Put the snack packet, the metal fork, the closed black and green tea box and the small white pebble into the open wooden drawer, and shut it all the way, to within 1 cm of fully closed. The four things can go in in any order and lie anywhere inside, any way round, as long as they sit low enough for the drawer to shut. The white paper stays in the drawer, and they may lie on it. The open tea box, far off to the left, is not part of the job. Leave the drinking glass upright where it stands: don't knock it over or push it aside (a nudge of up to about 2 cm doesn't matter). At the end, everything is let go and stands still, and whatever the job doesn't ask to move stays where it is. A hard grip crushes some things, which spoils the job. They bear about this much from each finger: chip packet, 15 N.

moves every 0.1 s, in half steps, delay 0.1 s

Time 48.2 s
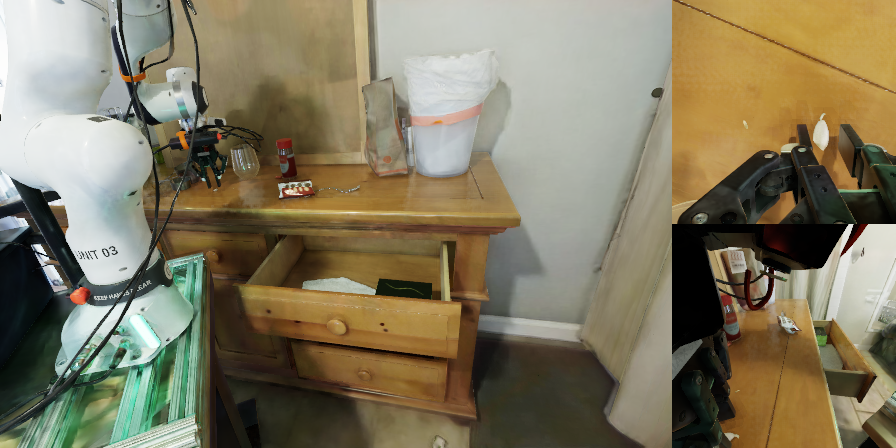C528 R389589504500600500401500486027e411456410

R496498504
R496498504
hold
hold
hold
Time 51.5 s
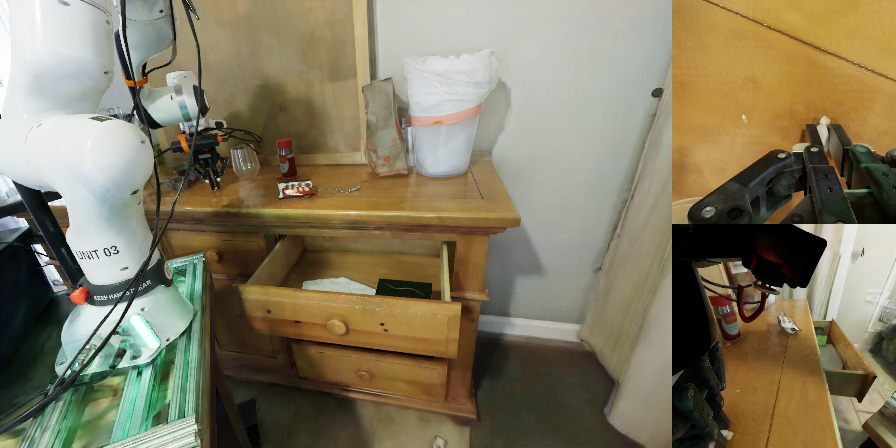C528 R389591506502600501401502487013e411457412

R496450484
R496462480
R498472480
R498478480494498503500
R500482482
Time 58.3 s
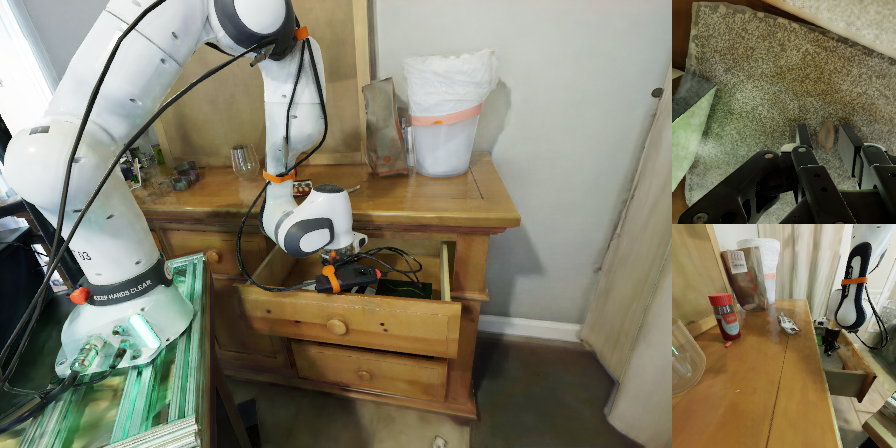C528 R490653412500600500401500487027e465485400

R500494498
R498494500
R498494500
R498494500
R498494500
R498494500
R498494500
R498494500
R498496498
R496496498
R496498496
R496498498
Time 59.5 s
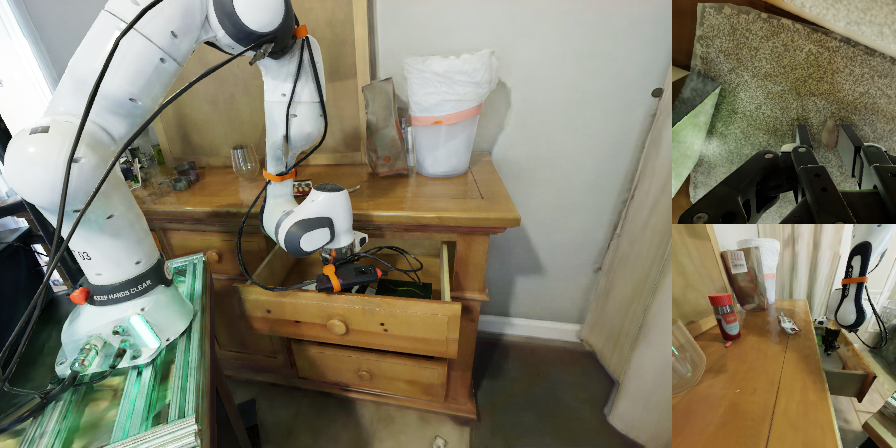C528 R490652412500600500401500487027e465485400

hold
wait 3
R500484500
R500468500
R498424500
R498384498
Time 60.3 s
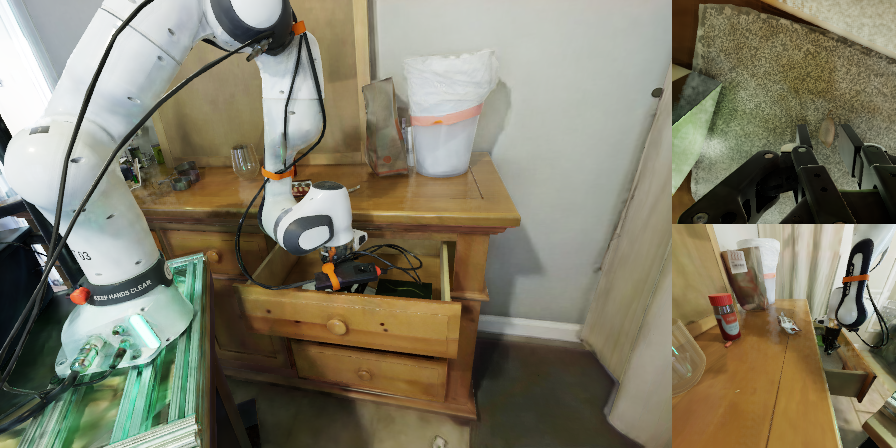C528 R490650412501600500401501487027e463481399

R496348496
R493326495
R490314497
R484312502
R483316526
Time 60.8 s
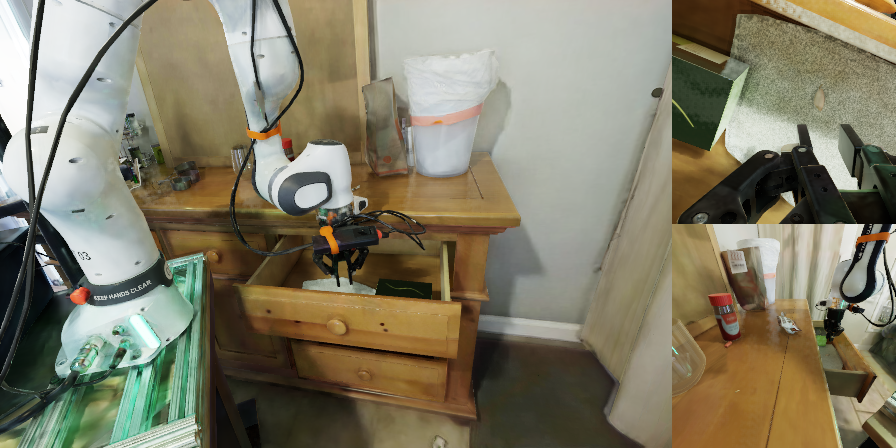C528 R492625413501600500401501487027e448462390

R483320548
R482332578500500500514
R483342598502500502514
R482366615502510502511
R486384626502520504500
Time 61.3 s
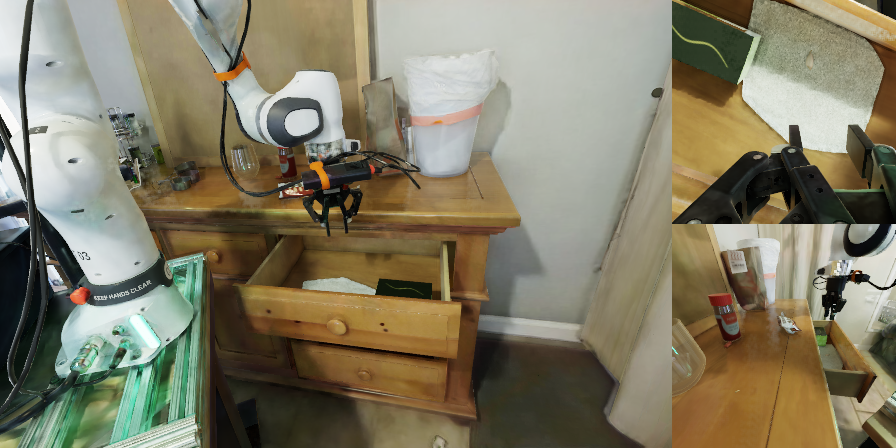C528 R490594422502600499401501486040e424446378

R491416616502548504500
R493440605504572504500
R496458595505588506500
R496468593505596506500
R494470595505598508500
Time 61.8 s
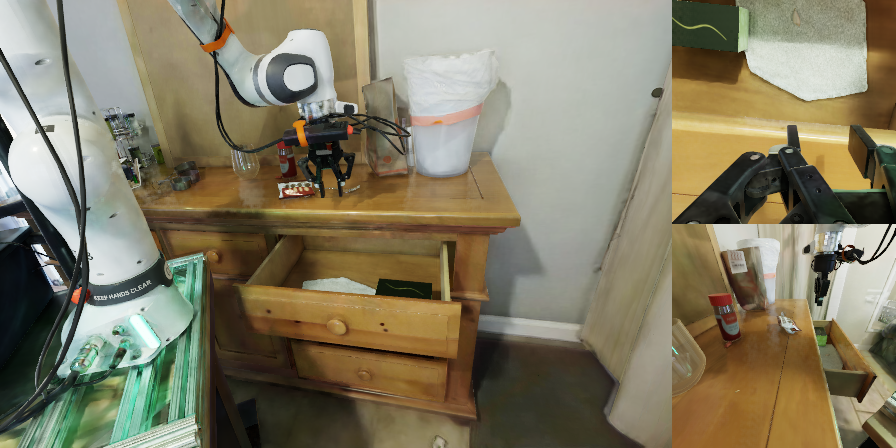C528 R489580437503600499401504516041e416444376

R493474601505600508500
R494480607503600508500
R494484611503600508500
R495488615503600508500
R495492617503600508500
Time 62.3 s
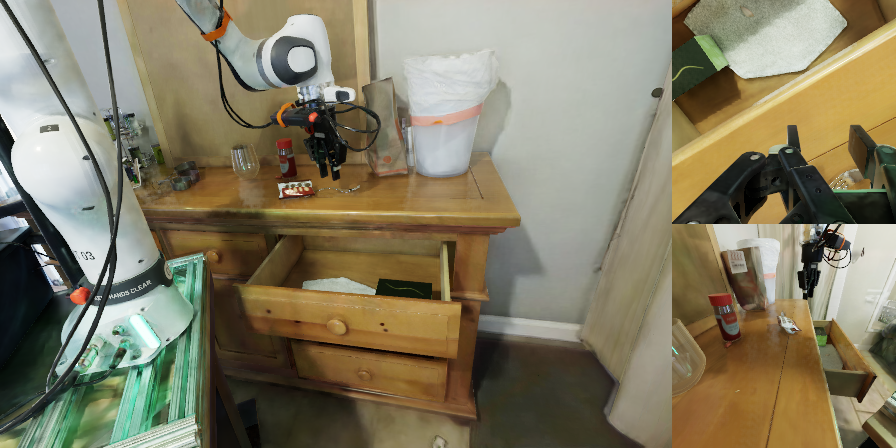C528 R489572451504600499436503576041e416444379

R495496617503598508500
R497498617503598508500
R496502609501586508500
R497506599501576508500
R497508579499554508500
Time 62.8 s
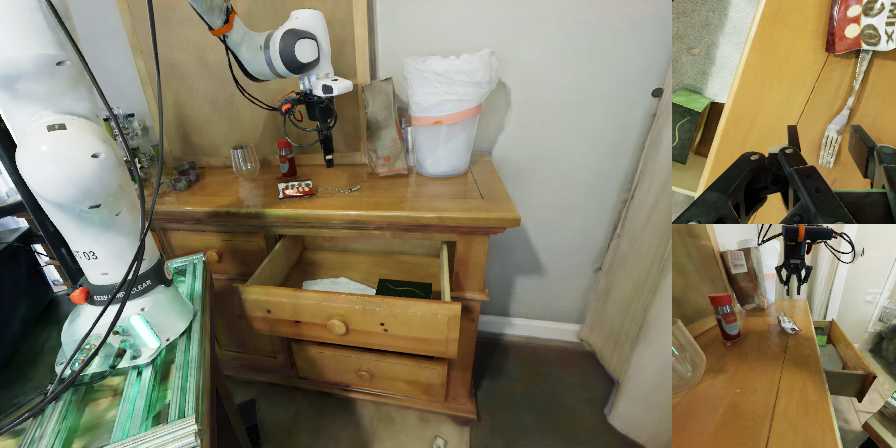C528 R488569467503600500492500600041e421446384

R497512563499538508500
R497512547499522506500
R498512536499512506500
R495512529499504506500
R495510527499502506500
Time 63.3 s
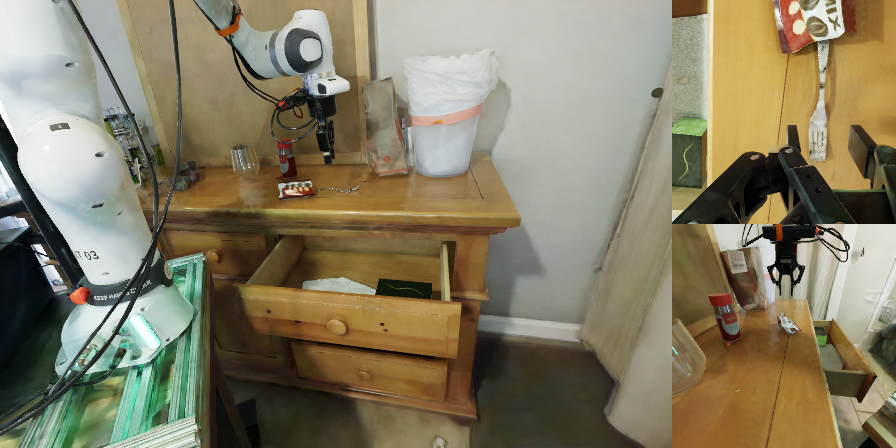C528 R488569473503600501513499599041e424448388

R493510525499500506500
R493510525499500506500
R495510525
R496510519
R497506512
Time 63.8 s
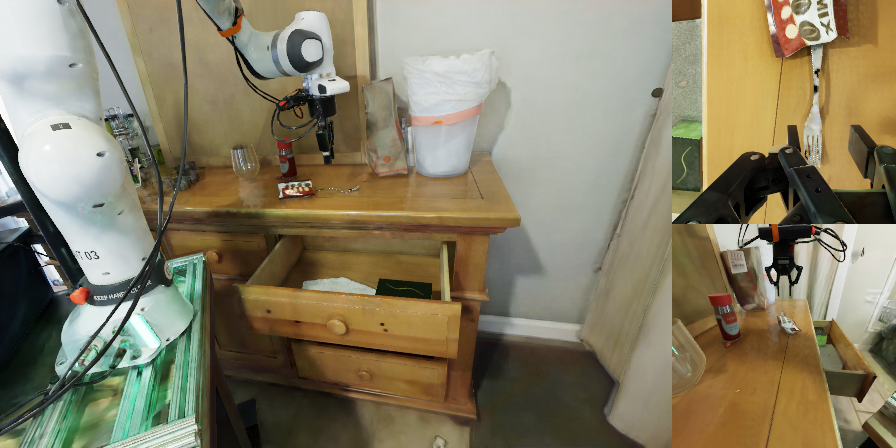C528 R488569475501600500513500599041e425449390

R498502504
hold
R498496496
R498496496
R498496496
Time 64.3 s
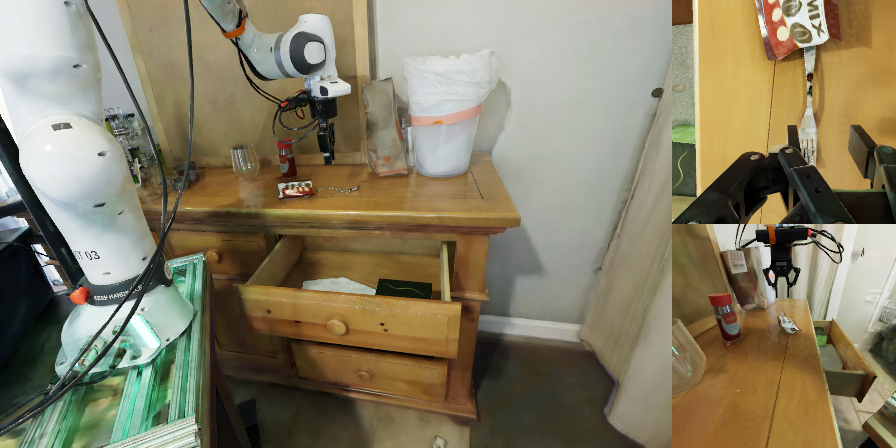C528 R488570477500600500514500599041e426450391

R498496496
R498496496
R498496496
R498496496
R498496496
R497496494
R497498494
R497500494
R498502496
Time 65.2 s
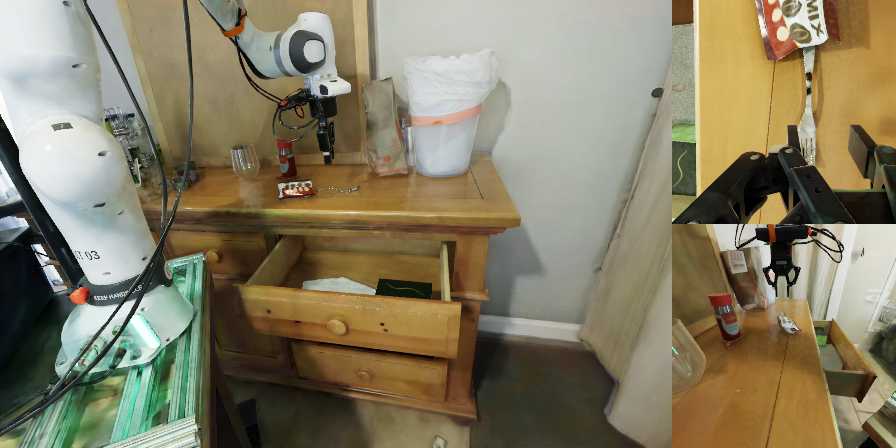C528 R488570477500600500514500599041e426450391

R498502496
hold
hold
hold
hold
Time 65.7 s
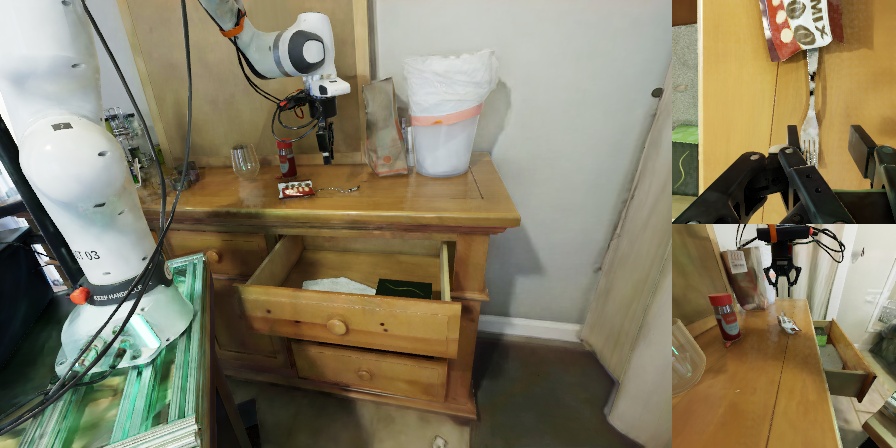C528 R487570476500600500514500599041e426450391

hold
R502520502
R502540502
R504582504
R507618509
R509624513
R512616515
R514586515
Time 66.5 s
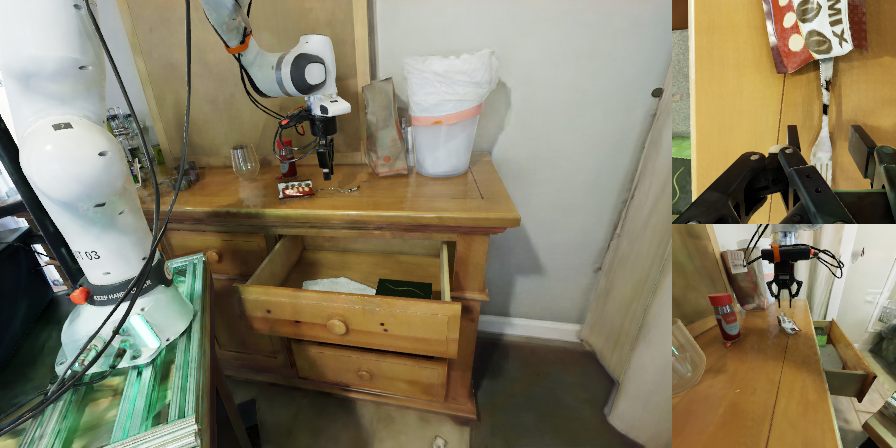C528 R486583475498600500514501599041e429452394

R516560516
R516534516499498494500
R514520517499498494500
R516512516499500494460
R516510516501500494460
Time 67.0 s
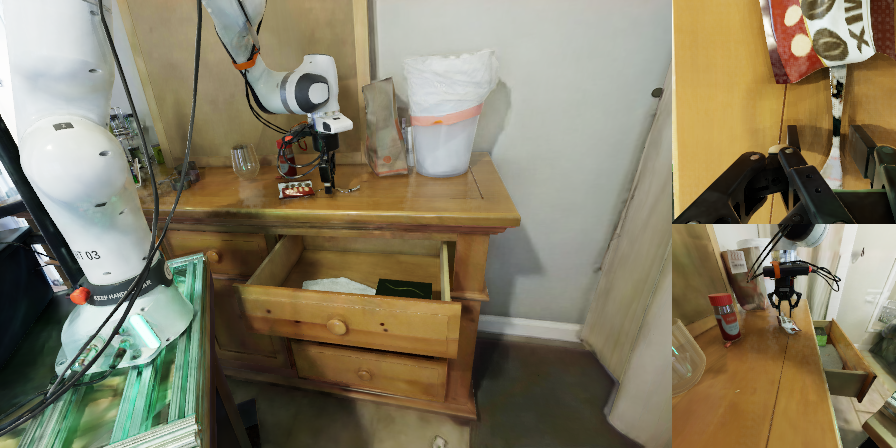C528 R486591474497600499513501599039e433455398

R516510516501500494463
R514512515500502496472
R509512511500502498481
R507508507500502498490
R514504502500502500492
